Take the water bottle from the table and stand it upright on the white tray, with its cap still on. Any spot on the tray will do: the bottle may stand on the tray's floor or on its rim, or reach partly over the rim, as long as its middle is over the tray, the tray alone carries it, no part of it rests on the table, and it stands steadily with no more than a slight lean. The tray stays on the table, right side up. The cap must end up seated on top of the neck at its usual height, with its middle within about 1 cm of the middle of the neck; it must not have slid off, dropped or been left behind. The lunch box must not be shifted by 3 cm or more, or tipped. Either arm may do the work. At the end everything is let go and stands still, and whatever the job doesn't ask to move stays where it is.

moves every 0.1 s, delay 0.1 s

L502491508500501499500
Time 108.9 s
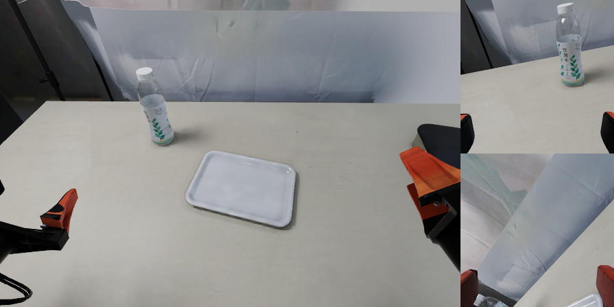C545 R567562304488500599561579508100 L426574303496519598598520500100

L505481516499501497500
L510468536500502496500
L515459553502504495500
L520465566503505495500
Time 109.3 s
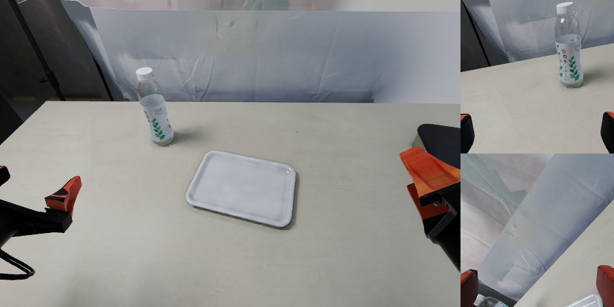C545 R567562304488500599561579508100 L428568312497525597598518498100

L522473572503505494500
L523489573502505494500
L524500573501506494500
L525514570501506495500
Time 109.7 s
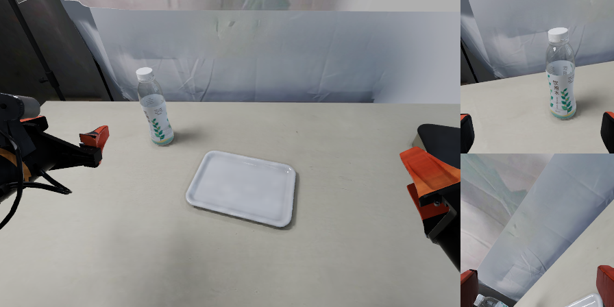C545 R567562304488500599561579508100 L435565336503526596599513493100

L525523568501506494500
L523534563501505494500
L522539558501505494500
L520541548502504494500
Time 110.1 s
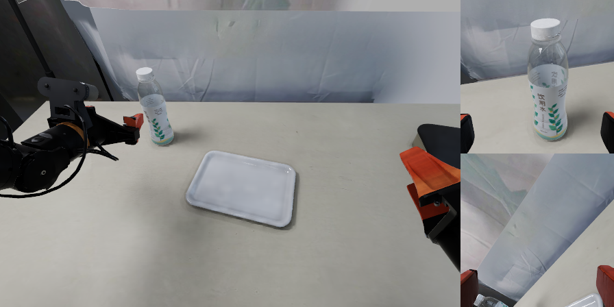C545 R567562304488500599561579508100 L442578358509530595599507488100

L518540539502504494500
L514531527502503495500
L511522519502502496500
L508509511502502498500
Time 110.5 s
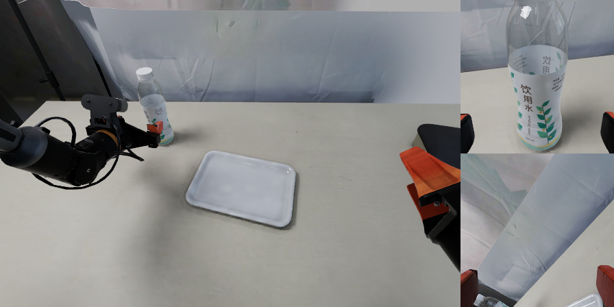C545 R567562304488500599561579508100 L446592368513530594599503485100

L506501506502502498500
L504497504
L504497503
L503497503
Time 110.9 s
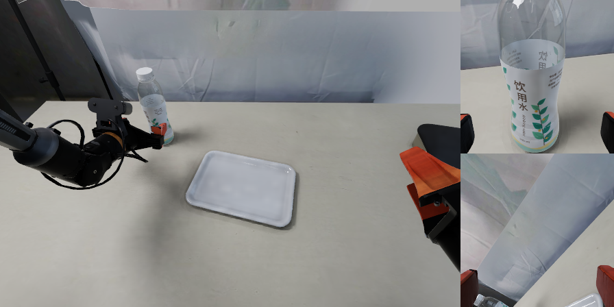C545 R567562304488500599561579508100 L447593368515530594599502484100

L502497503
L502498502
L501499501
hold
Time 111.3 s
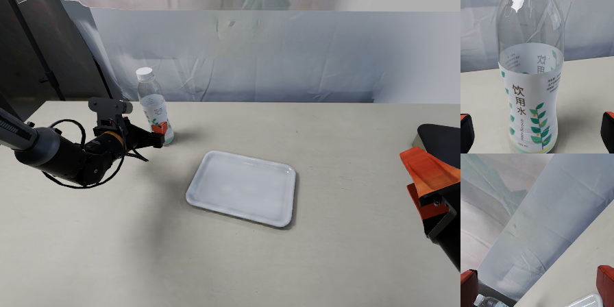C545 R567562304488500599561579508100 L447592369515528595599501484100

hold
hold
L501503509
L502506518500499501500
L503510529
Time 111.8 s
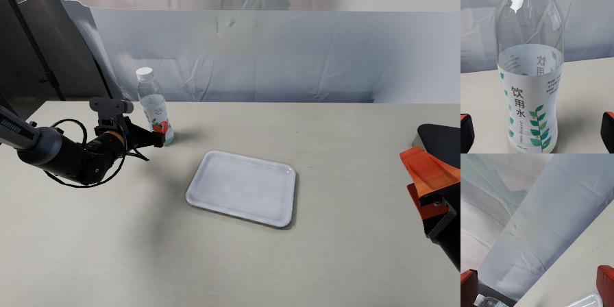C545 R567562304488500599561579508100 L448593372515528595599501484100

L504514535
L504516533
L503515528
L502512520
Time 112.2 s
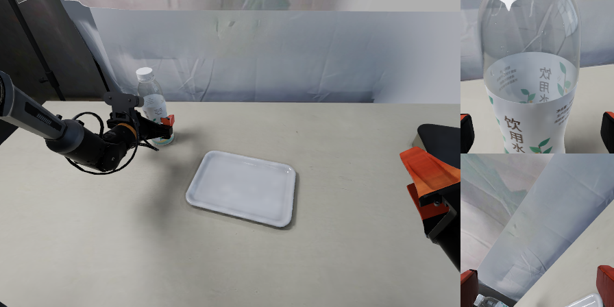C545 R567562304488500599561579508100 L449596383515526595599502484100

L502509514
L501507506498499500460
L500505502498499500460
L500504500498499500460
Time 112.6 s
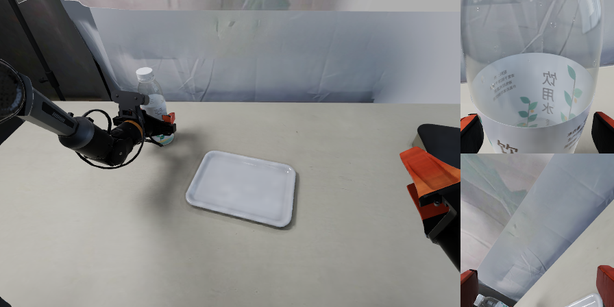C545 R567562304488500599561579508100 L450598387515527595599502484066

L500503500499499500460
L500503499499499500460
L500503499499499500460
L500503499498499500460
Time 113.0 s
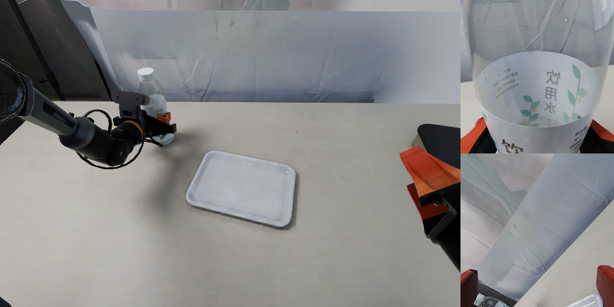C545 R567562304488500599561579508100 L450598387515527595599502484060

L504492497499500500490
L507481494499502501490
L523472483499507501490
L536464473501512500490
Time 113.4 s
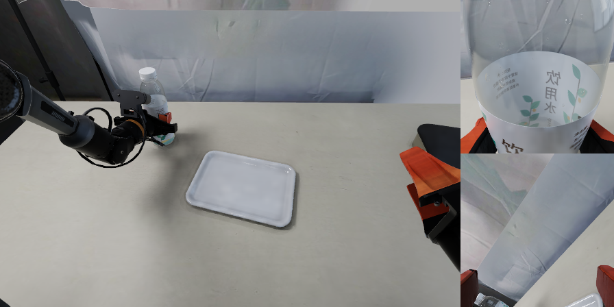C545 R567562304488500599561579508100 L452597385515532594599502484059

L552462464504517499490
L561465459505519499490
L564472455505520499490
L565477453504520499490
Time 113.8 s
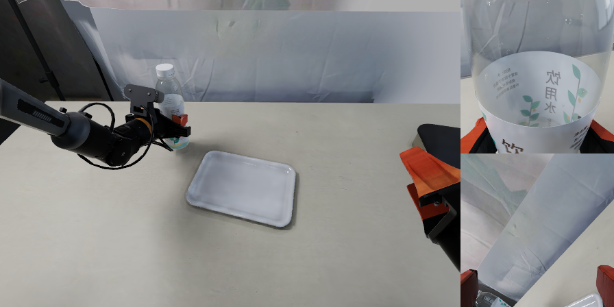C545 R567562304488500599561579508100 L471590372533532589594501465059

L564482453504519499490
L564484454504519498490
L563487454505519498490
L562488454505519497490
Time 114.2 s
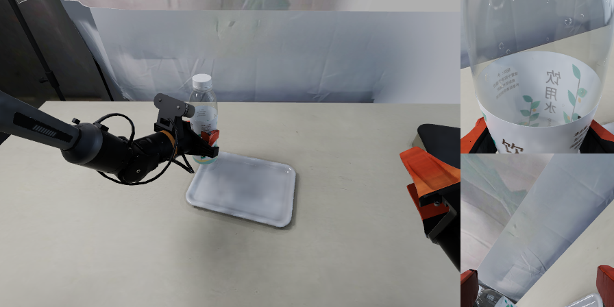C545 R567562304488500599561579508100 L493590356552534579583501445059

L555490459505517497490
L549492465505515496490
L534497477505509496490
L522499487505504496490
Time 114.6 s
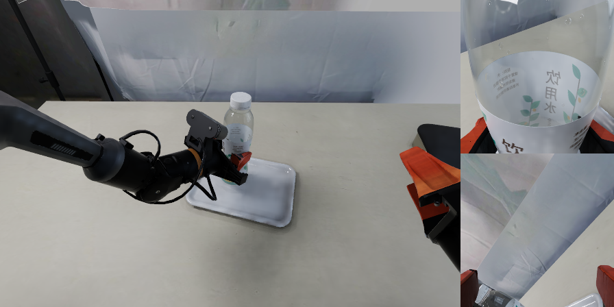C545 R567562304488500599561579508100 L510593342565534568572502430059

L511494497505500496490
L505488502505499495490
L502484504505499495490
L502483504505500495490
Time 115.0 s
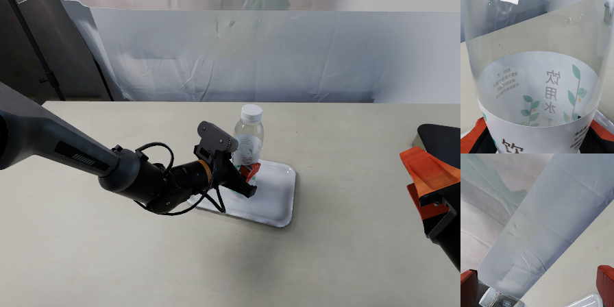C545 R567562304488500599561579508100 L512595341565534568572501430059

L502484503505500496490
L502484503505500496490
L502486503505500496490
L501488502504500497490
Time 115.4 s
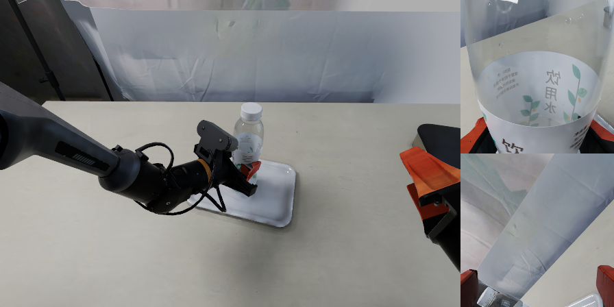C545 R567562304488500599561579508100 L512594341566531568572502430059

L500491502
L500495501
L500498501
hold
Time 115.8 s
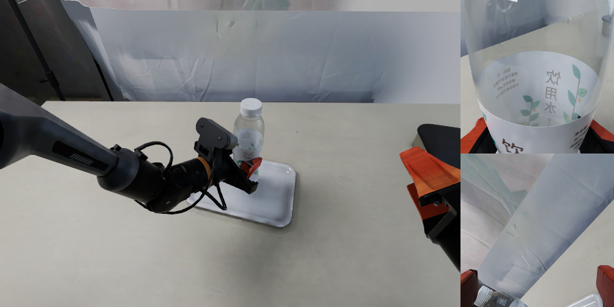C545 R567562304488500599561579508100 L513592341567529569571502430059

hold
L500506501
L500512500
L500518500
L499523500
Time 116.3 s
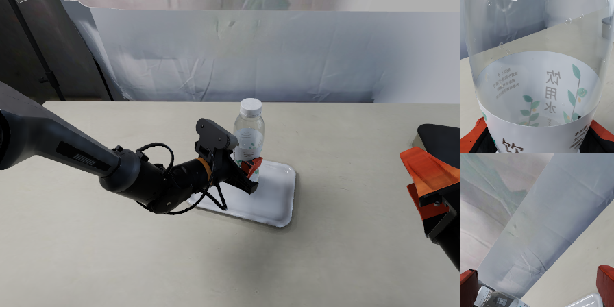C545 R567562304488500599561579508100 L513593342567527569571502430059

L499521499
L499517498
L498512498498500501540
L498510498498500501540
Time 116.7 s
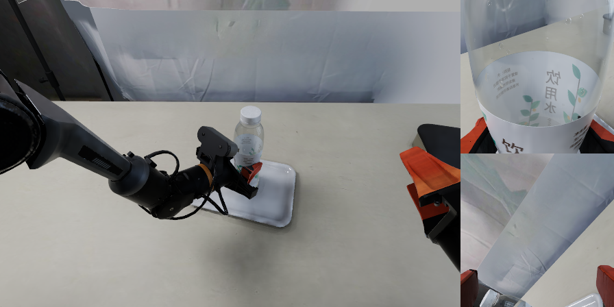C545 R567562304488500599561579508100 L513596342567526569572502430066

L498509498498500502534
L497513497497500503514
L490513490496500504500
L483512483496500504500
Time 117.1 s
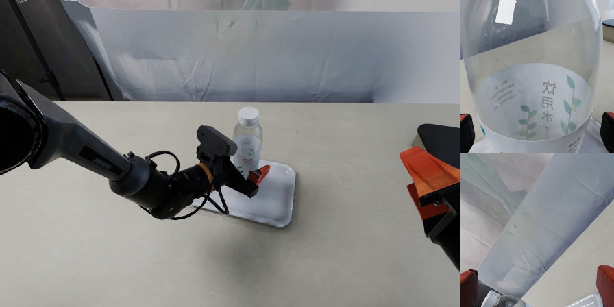C545 R567562304488500599561579508100 L513595342568524570571502430099

L471506471496500504500
L462501463497500503500
L461495461497500503500
L462492463498500503500
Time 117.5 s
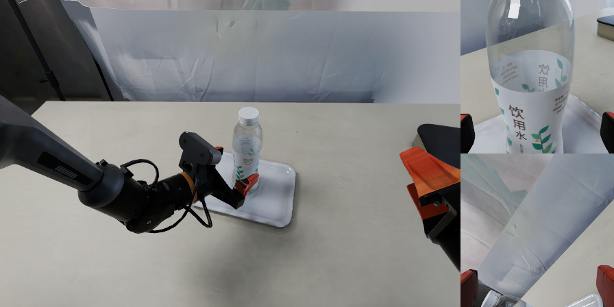C545 R567562304488500599561579508100 L504592332568525569571502430099

L471493472497500503500
L478498479497500503500
L487506487496500504500
L492513492495500505500
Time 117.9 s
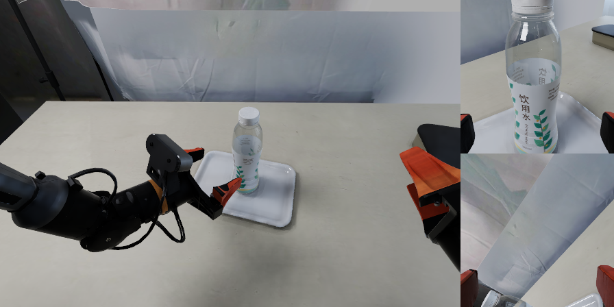C545 R567562304488500599561579508100 L497585326568522570572502430099

L495516494495500505500
L495516495495500505500
L495516495495501504500
L495516495495500504500
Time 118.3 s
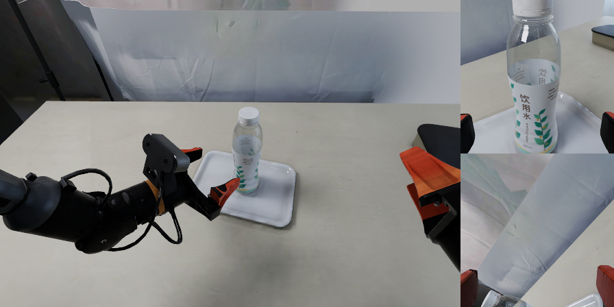C545 R567562304488500599561579508100 L496585325567523570572502430099

L497513495496501504500
L499510497497501503500
L500507498
L500503499
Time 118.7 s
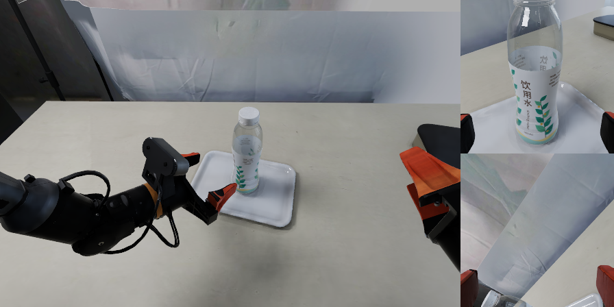C545 R567562304488500599561579508100 L495588324567527569572502430099

L500502499
hold
hold
hold
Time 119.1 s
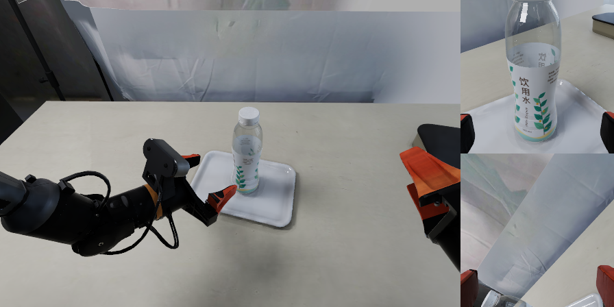C545 R567562304488500599561579508100 L495588324567528569571502430099

hold
hold
hold
hold
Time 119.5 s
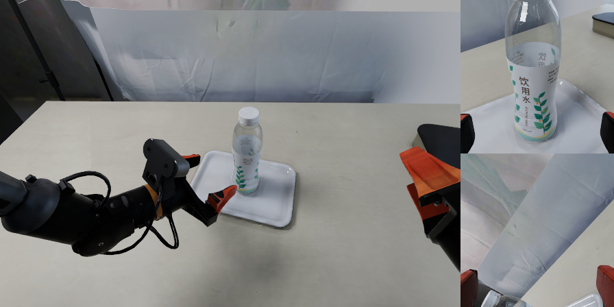C545 R567562304488500599561579508100 L495588324567528569571502430099

hold
hold
hold
hold
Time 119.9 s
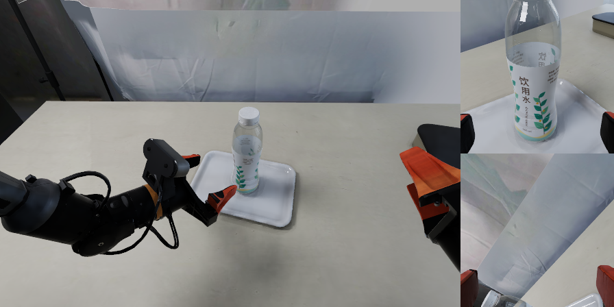C545 R567562304488500599561579508100 L495588324567528569571502430099

hold
hold
hold
hold
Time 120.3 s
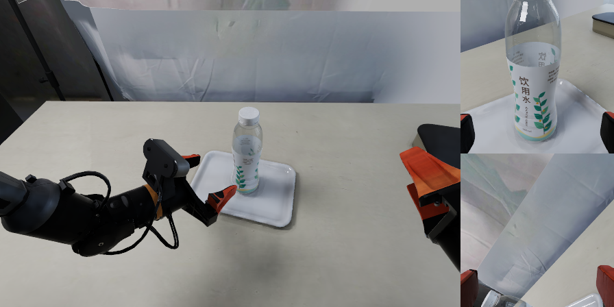C545 R567562304488500599561579508100 L495588324567528569571502430099

done
